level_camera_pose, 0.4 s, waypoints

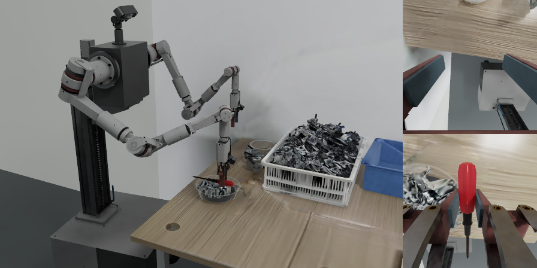R 92 765 1504, 0 100 0, -34 0 -94, 22. L 189 734 2165, 1 100 -1, -29 -1 -96, 78. Base. Head 0 54. Camera 892, 0 34 94, 100 0 0
R523691626500600500466500406022 L547684791501600499471499404078 B500500500 E500500

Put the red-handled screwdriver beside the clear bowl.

R523704608501600500453501412000 B500500499
